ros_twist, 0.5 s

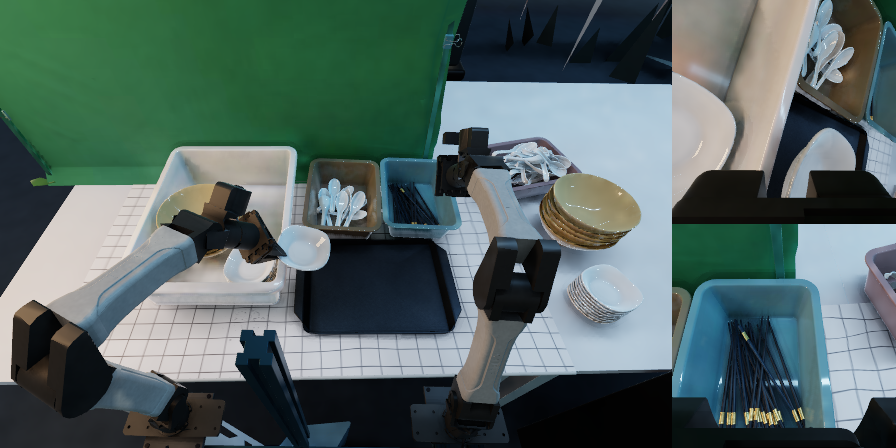R 516 -328 176, 69 -2 -73, -4 -100 0, 40. L 304 91 181, 49 -42 -77, 28 -76 59, 4. Camera -129 -35 832, 63 0 -78, 2 -100 1

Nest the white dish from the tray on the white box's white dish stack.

right_twist: {linear: {x: 0.000, y: 0.000, z: 0.000}, angular: {x: 0.00, y: 0.00, z: 0.00}}
right_gripper: {position: 0.040}
left_twist: {linear: {x: 0.001, y: 0.115, z: 0.002}, angular: {x: 0.03, y: 0.01, z: -0.05}}
left_gripper: {position: 0.000}
